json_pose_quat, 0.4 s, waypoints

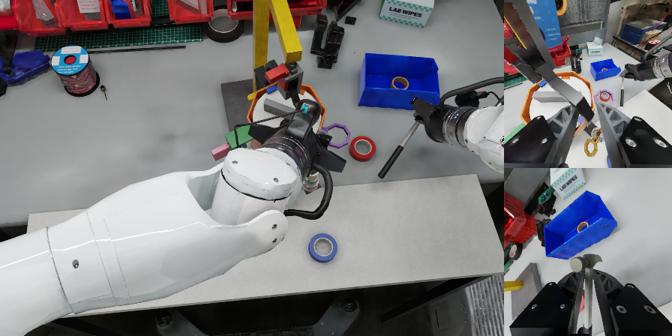R 573 -348 100, 61 11 -79, -48 -74 -47, 9. L 460 -78 269, 67 -38 -64, -49 -87 -1, 21. Camera 94 51 899, 44 -4 -90, -8 -100 0
{"right": {"position": [0.573, -0.348, 0.100], "rotation": [0.162, -0.890, 0.319, -0.283], "gripper": 0.009}, "left": {"position": [0.460, -0.078, 0.269], "rotation": [0.106, 0.876, -0.233, 0.410], "gripper": 0.021}}

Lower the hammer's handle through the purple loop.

{"right": {"position": [0.572, -0.307, 0.162], "rotation": [0.192, -0.881, 0.210, -0.379], "gripper": 0.000}, "left": {"rotation": [0.106, 0.875, -0.234, 0.410]}}
